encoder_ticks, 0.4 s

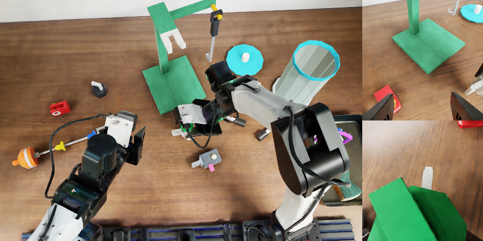R joints 21 109 66 -41 -40 -78, 287 -17 72, -15 63 -76, 97 23 0, 34. L joints -27 46 20 -4 -5 -4, 267 125 163, 80 -32 -50, -35 -94 3, 53. Camera -1 5 890, 36 0 -93, -4 -100 -1
2290,3283,2797,1587,1595,1158,34,1739,2571,2278,2006,1995,2006,53

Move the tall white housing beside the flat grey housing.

2297,3307,2756,1641,1554,1129,0,1739,2571,2278,2006,1995,2006,54
